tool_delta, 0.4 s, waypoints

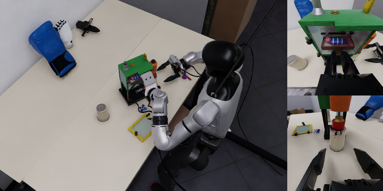R 93 1189 929, -87 30 -39, -41 0 91, 75. L -14 1072 793, -46 38 80, 87 0 49, 10. Camera 1237, 0 83 56, 100 0 0

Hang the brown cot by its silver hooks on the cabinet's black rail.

R500500500500500500501 L502501502499500500490
